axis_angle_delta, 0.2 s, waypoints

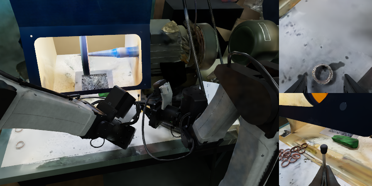R 363 -114 96, 68 70 -20, 68 -71 -17, 2. L 296 -52 28, 42 -35 -84, -64 -77 0, 44. Camera -78 -2 564, 72 -17 -68, -16 -98 7

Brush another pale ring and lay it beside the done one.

right rotation: 0.11 0.17 0.98 0.1; gripper: 0.0
left position: 1.3 -0.7 0.4; rotation: -0.41 -0.88 0.25 2.2; gripper: 4.4
